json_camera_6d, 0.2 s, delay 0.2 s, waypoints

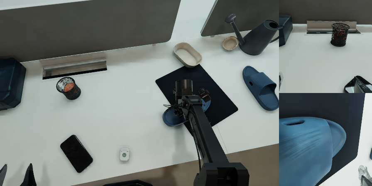R 266 49 721, 55 4 84, 70 -56 -43, 86. L -439 269 542, -3 -84 54, 100 -5 -1, 87. Camera 761, 0 -42 -91
{"right": {"position": [0.266, 0.049, 0.721], "rotation": [-0.452, -0.826, 0.336, 0.705, -0.562, -0.433], "gripper": 0.086}, "left": {"position": [-0.439, 0.269, 0.542], "rotation": [-0.038, -0.538, -0.842, 0.999, -0.048, -0.014], "gripper": 0.087}}

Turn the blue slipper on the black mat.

{"right": {"position": [0.269, 0.048, 0.738], "rotation": [-0.475, -0.841, 0.259, 0.836, -0.523, -0.164], "gripper": 0.088}, "left": {"position": [-0.439, 0.269, 0.542], "rotation": [-0.037, -0.538, -0.842, 0.999, -0.048, -0.014], "gripper": 0.087}}
